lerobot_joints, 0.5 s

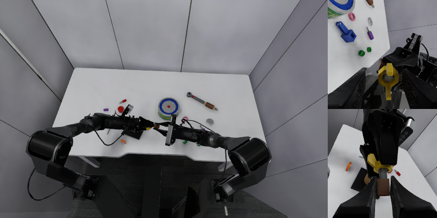R joints 31 95 -30 -50 -53 -6, 249 1 176, 33 91 -26, 86 -17 48, 15. L joints -16 93 -39 -93 60 59, 248 37 181, 8 -93 -35, -14 -36 92, 49. Camera -89 -22 936, 50 -1 -87, 2 -100 2
{"right_j1.pos": 31.4, "right_j2.pos": 95.0, "right_j3.pos": -30.4, "right_j4.pos": -49.7, "right_j5.pos": -53.3, "right_j6.pos": -6.4, "right_grip.pos": 15, "left_j1.pos": -15.9, "left_j2.pos": 93.3, "left_j3.pos": -38.7, "left_j4.pos": -93.4, "left_j5.pos": 59.9, "left_j6.pos": 58.8, "left_grip.pos": 49}

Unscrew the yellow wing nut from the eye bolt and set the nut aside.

{"right_j1.pos": 31.4, "right_j2.pos": 95.0, "right_j3.pos": -30.4, "right_j4.pos": -49.7, "right_j5.pos": -53.3, "right_j6.pos": -6.4, "right_grip.pos": 0, "left_j1.pos": -15.9, "left_j2.pos": 93.2, "left_j3.pos": -39.2, "left_j4.pos": -93.4, "left_j5.pos": 60.1, "left_j6.pos": 59.0, "left_grip.pos": 45}
